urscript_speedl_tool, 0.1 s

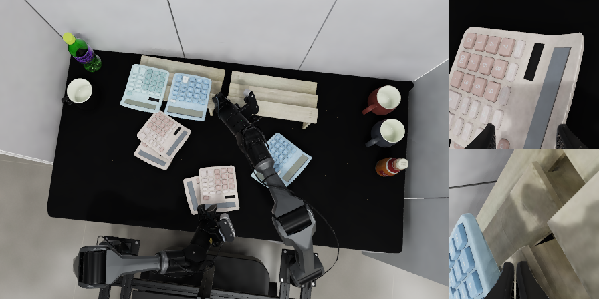R -26 1263 325, -44 59 68, 32 81 -50, 0. L -30 1300 -31, 26 79 56, 32 47 -82, 30. Camera 1394, 0 99 13, 100 0 0

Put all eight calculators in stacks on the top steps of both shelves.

speedl(in_tool([0.000, 0.000, 0.000, 0.00, 0.00, 0.00]), a=5) # right
rq_move(255) # right
speedl(in_tool([0.020, 0.031, 0.005, 0.05, -0.13, 0.31]), a=5) # left
rq_move(176) # left
